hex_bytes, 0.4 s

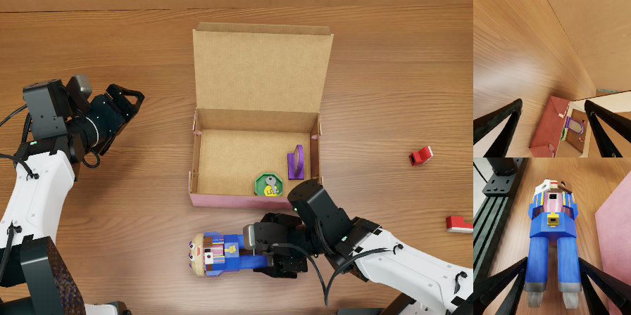R 45 851 125, -71 70 -6, -7 1 100, 65. L -210 757 377, 41 64 65, 61 -72 33, 88. Camera 902, 0 94 35, 100 0 0

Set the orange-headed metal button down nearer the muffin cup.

8107F77FE8017FB7F3BA29696908A790B99F9D3000
